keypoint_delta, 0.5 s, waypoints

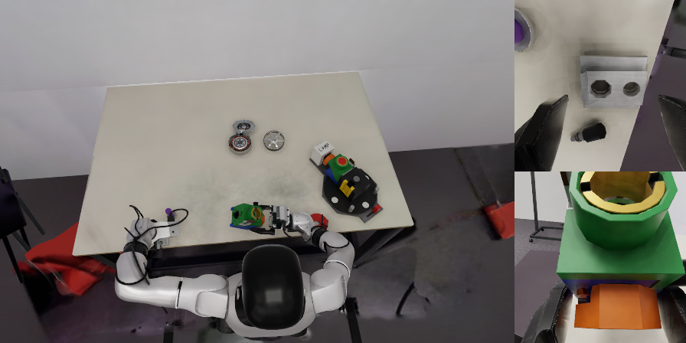R -14 950 362, -99 -16 0, 2 -11 99, 63. L -335 1014 319, -4 99 16, 20 16 -97, 67. Camera 1049, 0 87 50, 100 0 0

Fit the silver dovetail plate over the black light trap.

R500500500500498514499501485 L499516503503501496501499505
